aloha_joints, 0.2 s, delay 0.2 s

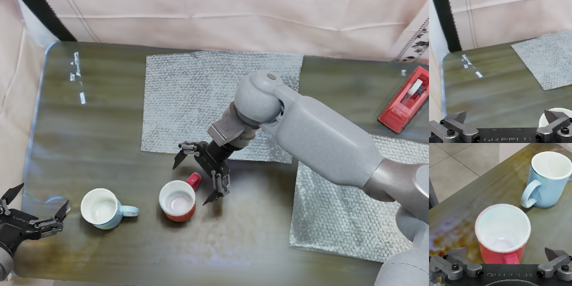R joints -7 66 -50 81 15 -4 -77, 342 63 97, -45 48 -75, 72 69 0, 102. L joints 129 -71 -75 -135 -28 30 32, 298 349 166, 78 -21 -59, -27 -96 -1, 102. Camera 96 -14 1253, 29 2 -96, 7 -100 0
[2.255, -1.237, -1.304, -2.355, -0.481, 0.523, 0.552, 1.00, -0.115, 1.154, -0.874, 1.419, 0.255, -0.064, -1.352, 1.00]

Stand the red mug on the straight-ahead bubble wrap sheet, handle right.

[2.255, -1.237, -1.304, -2.355, -0.481, 0.523, 0.552, 1.00, -0.137, 1.202, -0.975, 1.403, 0.253, -0.058, -1.247, 0.89]
